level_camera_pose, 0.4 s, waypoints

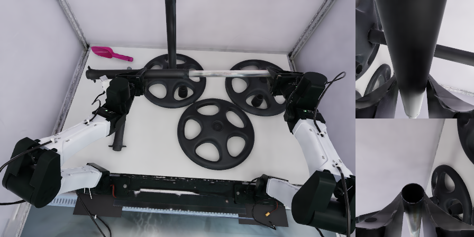R 348 575 487, 3 29 96, 5 96 -29, 24. L -132 606 505, 11 23 97, -5 -97 24, 37. Camera 825, 0 89 46, 100 0 0
R587644372503529596505596471024 L467652376511523597495403524037

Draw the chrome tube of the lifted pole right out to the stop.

R588644372506528596505596472000 L467652376511523597495403524000
